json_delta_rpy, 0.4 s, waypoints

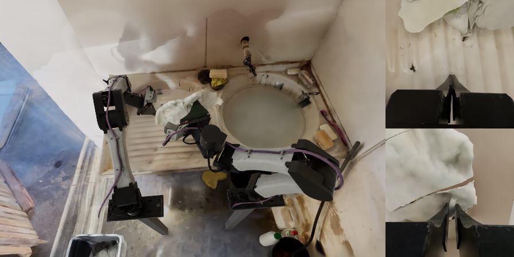R 287 -24 249, 94 35 3, 2 -16 99, 9. L 449 161 -17, -9 -81 -58, -99 13 -2, 0. Camera -184 13 894, 50 -3 -86, -8 -100 -2

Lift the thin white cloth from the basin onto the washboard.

{"right": {"position": {"x": -0.1, "y": -3.2, "z": -13.9}, "rotation": {"roll": -2.4, "pitch": 1.4, "yaw": 0.5}, "grip": 0.00}, "left": {"position": {"x": -8.1, "y": -2.0, "z": -0.1}, "rotation": {"roll": -0.1, "pitch": 1.9, "yaw": -0.7}}}
